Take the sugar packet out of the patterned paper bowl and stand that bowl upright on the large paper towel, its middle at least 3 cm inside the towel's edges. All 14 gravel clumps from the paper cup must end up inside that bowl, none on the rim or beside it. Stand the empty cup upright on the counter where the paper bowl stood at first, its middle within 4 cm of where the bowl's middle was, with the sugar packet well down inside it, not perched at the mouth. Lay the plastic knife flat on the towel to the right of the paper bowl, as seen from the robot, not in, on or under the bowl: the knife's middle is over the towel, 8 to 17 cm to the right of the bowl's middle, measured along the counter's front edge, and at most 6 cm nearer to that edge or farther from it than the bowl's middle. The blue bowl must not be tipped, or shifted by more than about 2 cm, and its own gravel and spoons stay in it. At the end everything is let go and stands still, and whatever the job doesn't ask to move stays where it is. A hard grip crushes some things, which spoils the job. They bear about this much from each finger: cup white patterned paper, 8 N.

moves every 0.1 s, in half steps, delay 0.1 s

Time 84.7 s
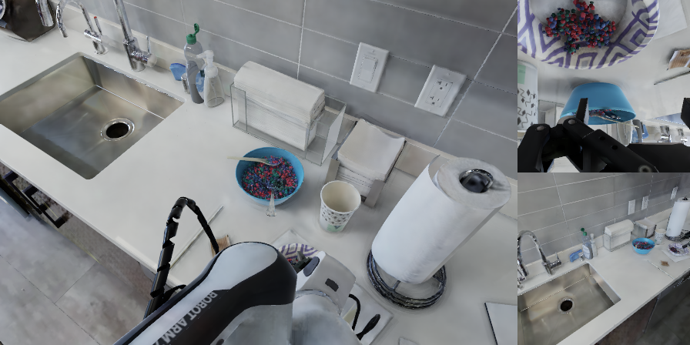C552 R509657320486568573401497484087e430556217

R424520525496490494500
R441512521497492492500
R439512522497492492500
R437514521497492492500
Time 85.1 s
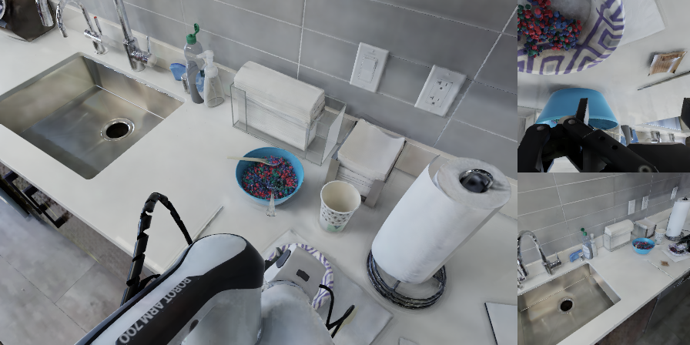C552 R499661325485568571402497482087e429555217

R432516523497492492500
R443510517497492492500
R453514515500494494500
R465514511502494494500
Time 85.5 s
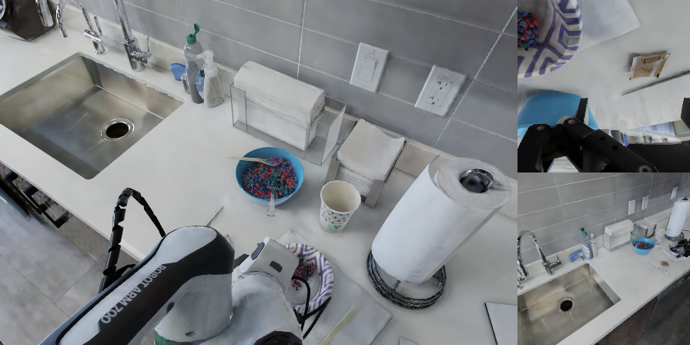C552 R489665328484569570402497480087e429554217

R472516510504496495500
R479516509504496495500
R486516507504496495500
R490516509507496494500
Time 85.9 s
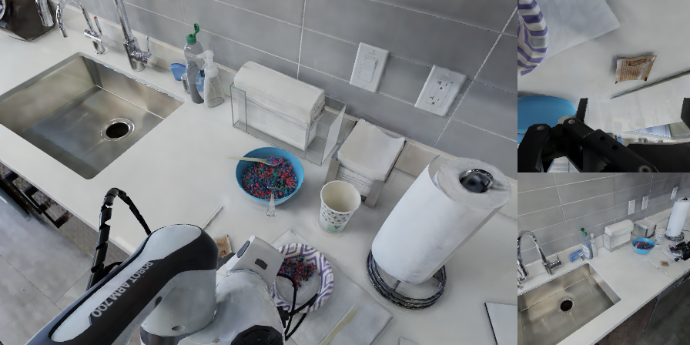C552 R485667330483569570402497479087e429554217

R493514510507496494500
R493514510509496495500
R495514511508496497500
R495514511508496497500
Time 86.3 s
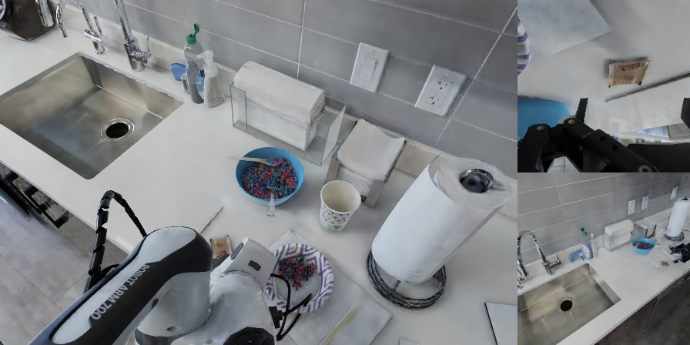C552 R482669330483568571402497479087e429555216

R501510509506498496500
R503506508504498495500
R506502507504498495500
R508500506504496495500
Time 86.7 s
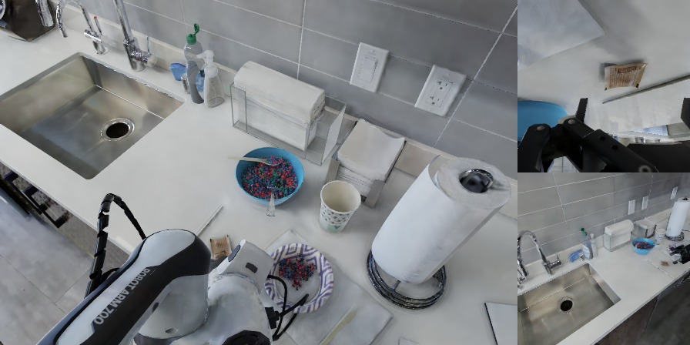C552 R481670331483568572402497479087e430557216

R508500506504496495500
R508500506504496495500
R508500506
R509500504
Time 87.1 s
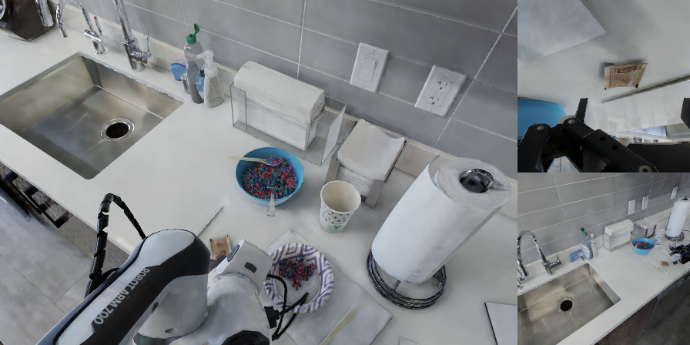C552 R481670331483567572403499477087e430557216

R509500504
R507500503
R503500503
hold
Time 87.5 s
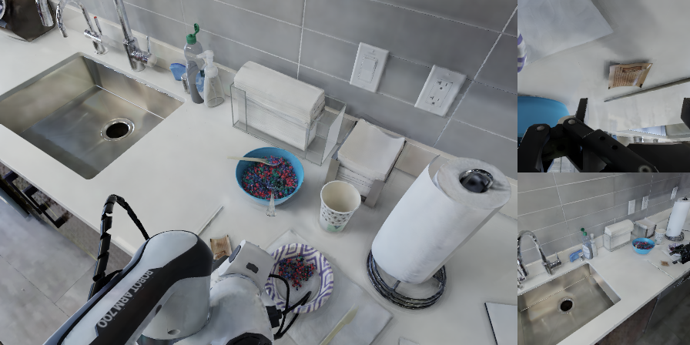C552 R482670331483567573403500477087e430558215

hold
hold
hold
hold
hold
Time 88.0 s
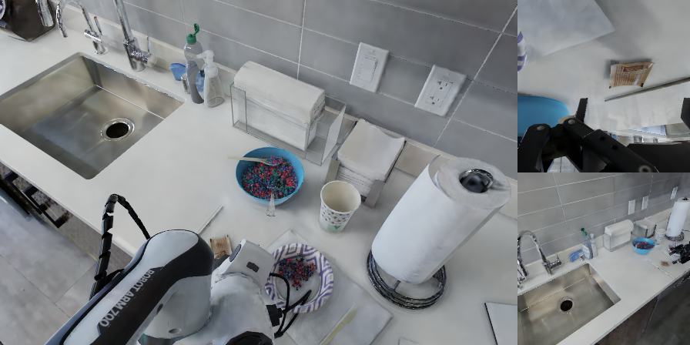C552 R482670332483566573403500477087e430558216

hold
R498508499498500499468
R497516503498500499468
R498522506498500499470
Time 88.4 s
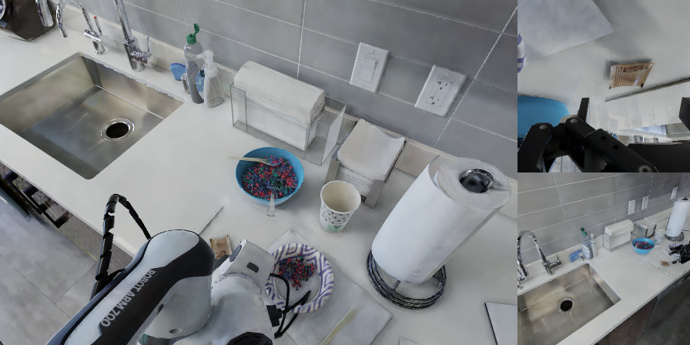C552 R482671332483566573403499477080e431558216

R498526510498500499480
R502520510501500498490
R502518512
R504518510
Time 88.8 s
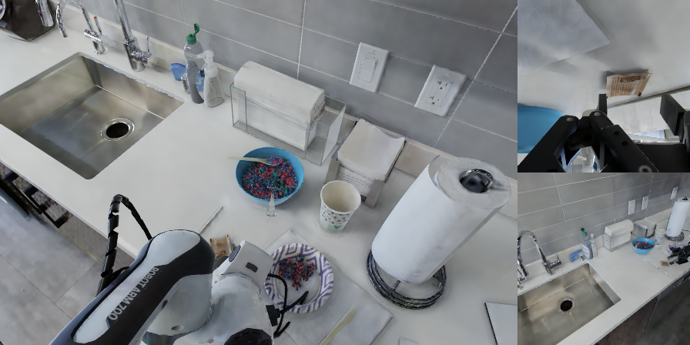C552 R481674333482567572403499476055e432559217

R504518510
R504520510
R503520512
R503520512
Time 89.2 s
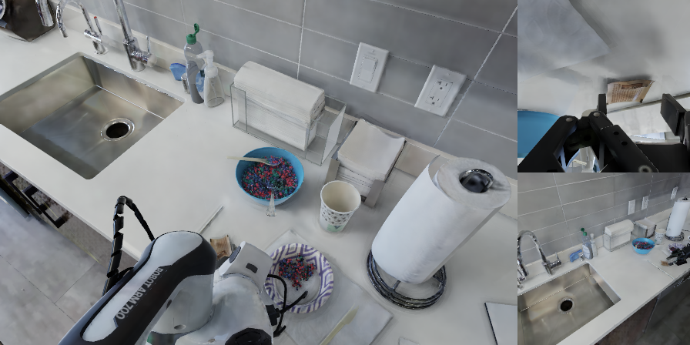C552 R481677333482567572403498476056e433561218

R502514510
R503508508
R504504506
R505502504
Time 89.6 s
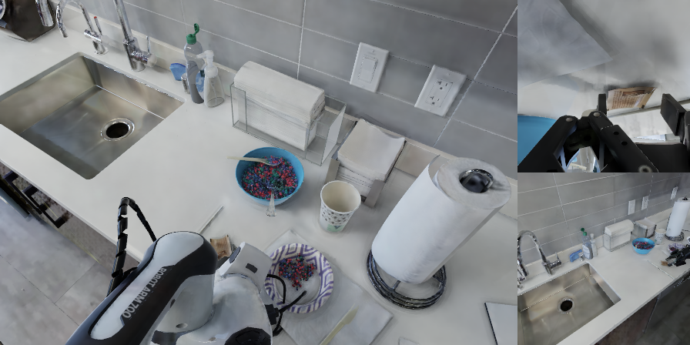C552 R481678334482567572403498477056e434562219

R505502504
R503502503
hold
hold
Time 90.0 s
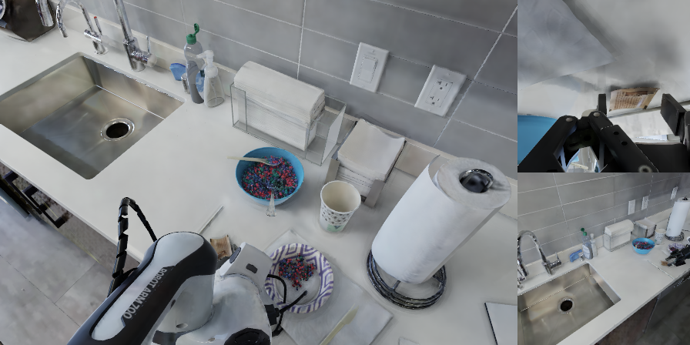C552 R481678334483567573403499477056e434563218

hold
hold
hold
hold
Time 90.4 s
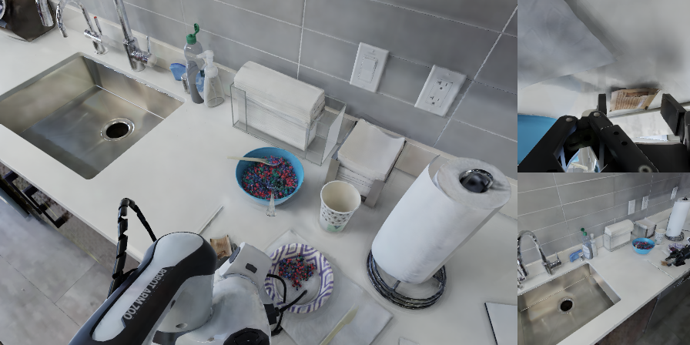C552 R481679335483567573403500477056e434563218

hold
R499498497499502502460
R498498499499502502460
R498498499499502502460
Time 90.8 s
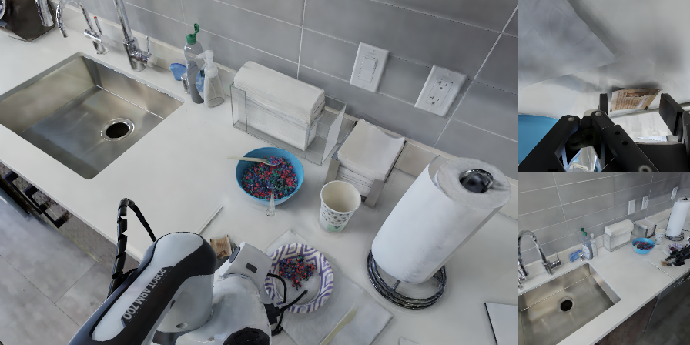C552 R482679335483567572403500477048e434563218

R498498499499502502460
R498498499499502502464
R498498499500502500464
R498498499500500500464
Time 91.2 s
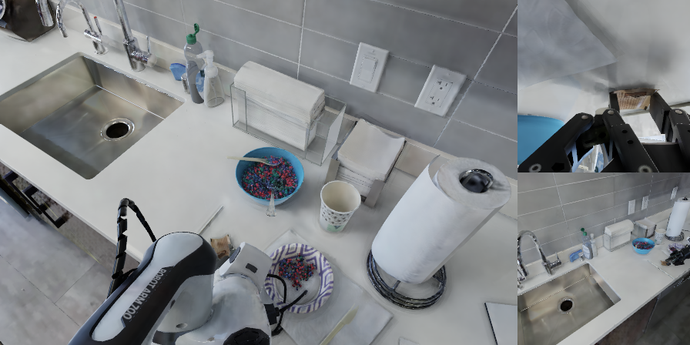C552 R482679335483567572403500477035e434563218

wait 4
R498454499494500498490
R498410499487500495490
R498370495482500492490
R495350487473500491490
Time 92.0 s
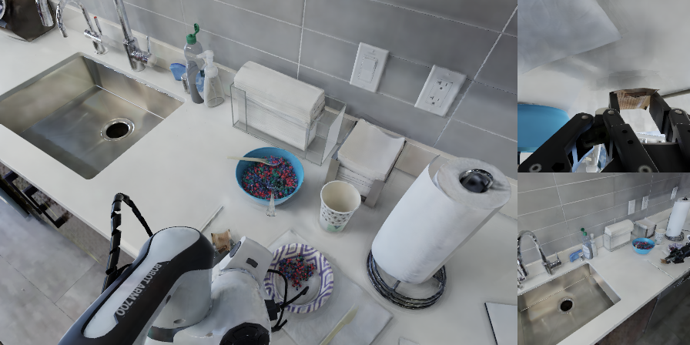C552 R483670337485567573402501479035e431557219

R504352484465500490490
R516362483458500491490
R539398490455500489490
R559428499455500489490
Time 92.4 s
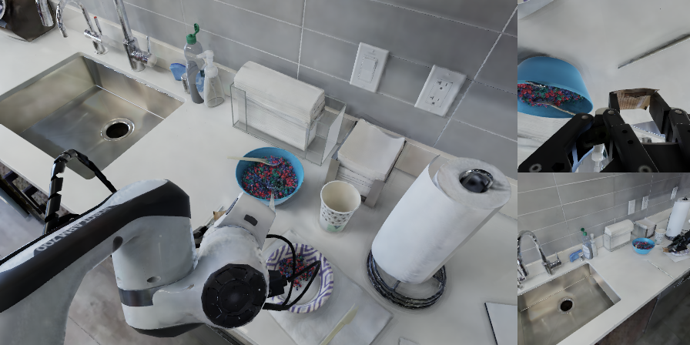C552 R487648337490576564402505479035e423541225

R576448506458502491490
R589462516461502490490
R601472519463502489490
R604478520463500489490
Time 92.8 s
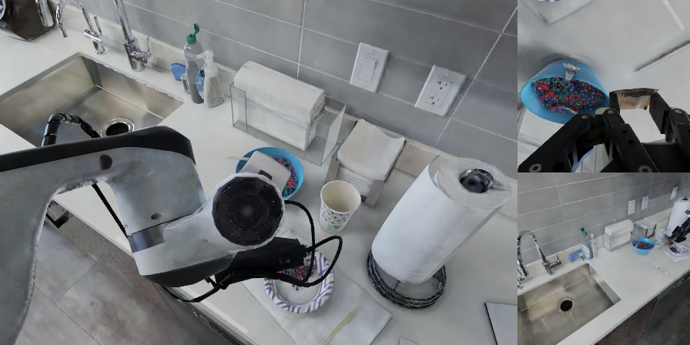C552 R497643340496587549402507480035e421532240

R608478522465500490490
R607478524467500490490
R609476524467502490490
R608478528469502491490
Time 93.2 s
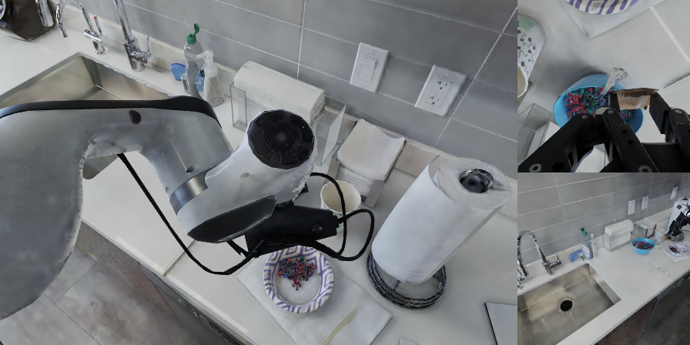C552 R511641342502594534403510479035e424533252

R608482533471502492490
R609490535473502493490
R582498528479502498490
R583504531481502499490
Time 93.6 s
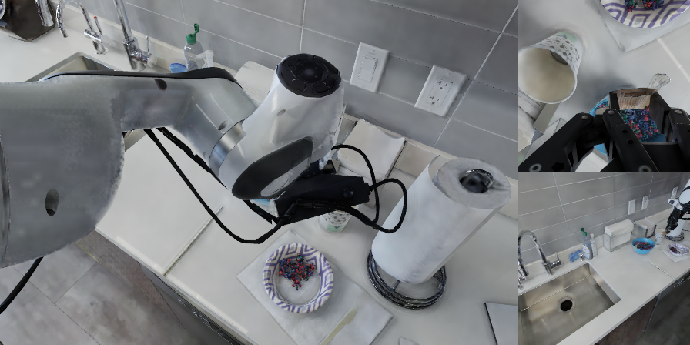C552 R524638346509598520403513479035e429538262

R589506531481502499490
R594504533480502496490
R579502534484500497490
R570504534486500498490
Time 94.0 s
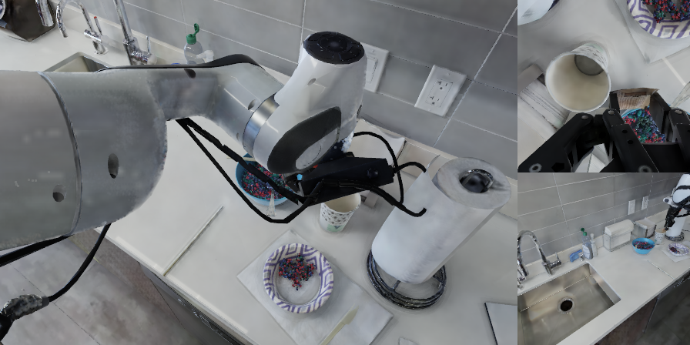C552 R535638348512599511403514478035e434546270

R564506529487500499490
R559504525490502498490
R553504524492502499490
R543504522492502499490
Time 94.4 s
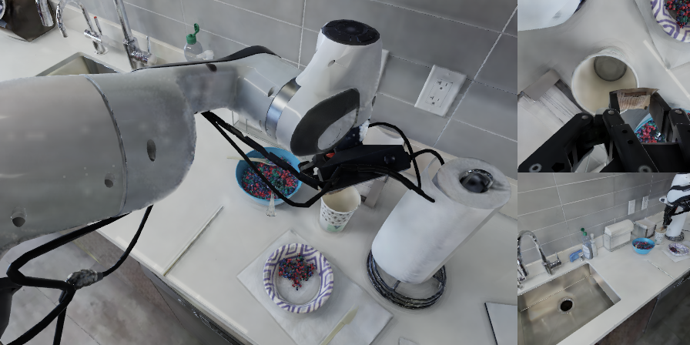C552 R542639350514599506404515478035e437554277

R536502522493500501490
R530500521493500501490
R528500521494500500490
R526500520494498500490
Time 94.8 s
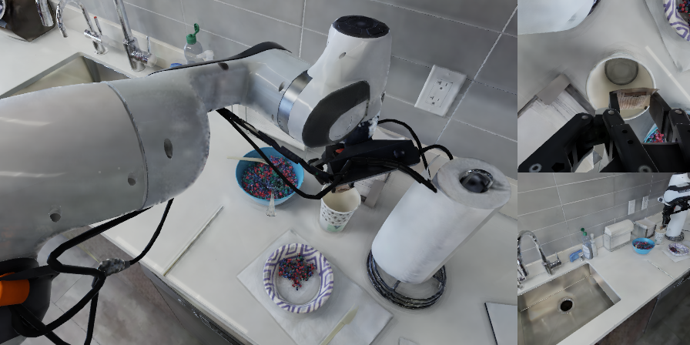C552 R547640351514599502403515479035e439560282

R525500517494498500490
R517500516
R512500514
R505500513
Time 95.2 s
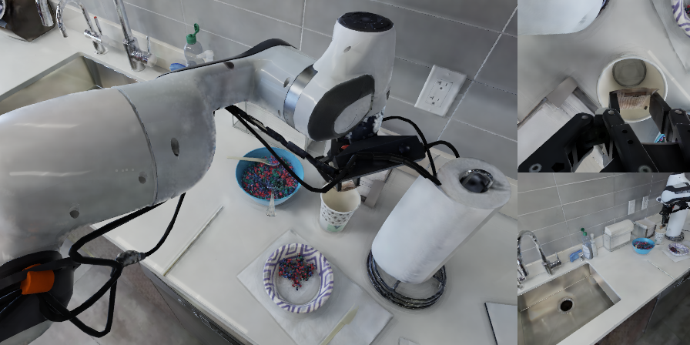C552 R549640352515599500403515480035e439565285

R504498510499494502490
R501496509499494502490
R501496509499494502490
R500494511
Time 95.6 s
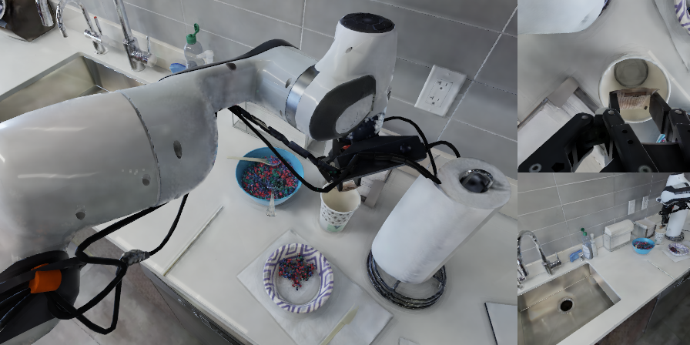C552 R549641353515599500403514479035e439567286

R502492510
R504492506
R504494502
hold
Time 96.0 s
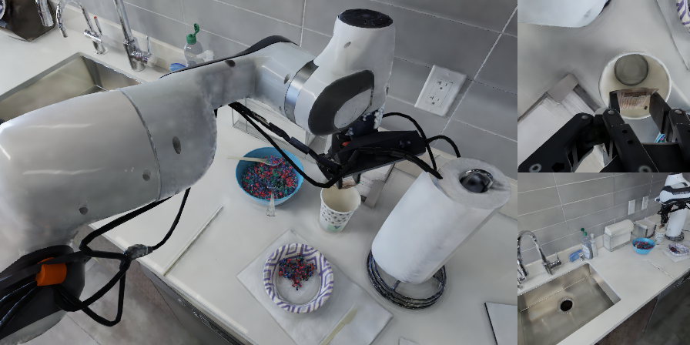C552 R550640354515599499404515477035e439569288

hold
hold
hold
hold
